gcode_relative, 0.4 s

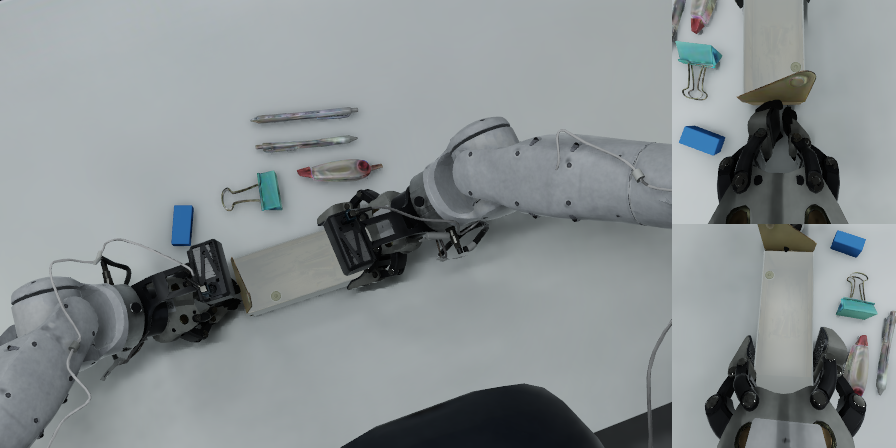R 396 -51 34, -2 78 -63, 100 3 0, 83. L 394 99 21, -4 -74 -67, -100 5 1, 0. Camera 196 28 1259, 19 -7 -98, -35 -94 0

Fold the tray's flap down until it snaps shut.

T1 G91 G1 X0.6 Y1.8 Z0.1 A0.0 B0.0 C0.0 S73.4
